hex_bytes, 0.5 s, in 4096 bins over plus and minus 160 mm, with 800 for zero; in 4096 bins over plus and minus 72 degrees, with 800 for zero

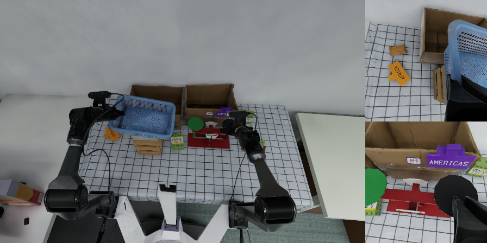R 251 811 498, -3 73 68, 100 0 5, 8. L -281 724 509, 18 78 61, 98 -18 -6, 5. Camera 1026, 1 84 54, 100 -2 0

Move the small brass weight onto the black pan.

7C37E783C8028047FEF9F800800800800800800FFF
